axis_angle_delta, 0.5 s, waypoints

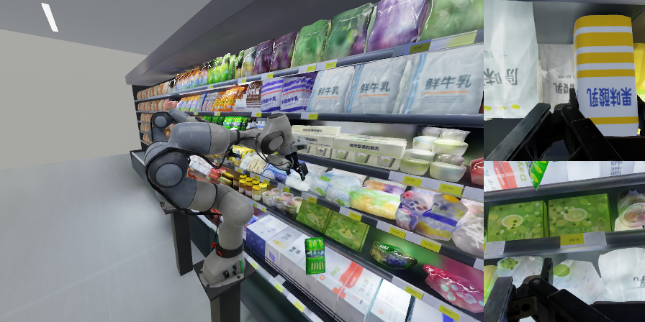R 351 -428 671, 47 -2 -88, 3 100 -1, 88. L 489 287 600, 87 17 -46, -19 98 0, 47. Camera -353 -946 993, 56 78 -27, 81 -58 0

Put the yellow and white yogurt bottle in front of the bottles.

right gripper: 8.8
left position: -0.3 0.1 2.6; rotation: 0.87 -0.38 0.33 0.2; gripper: 0.6
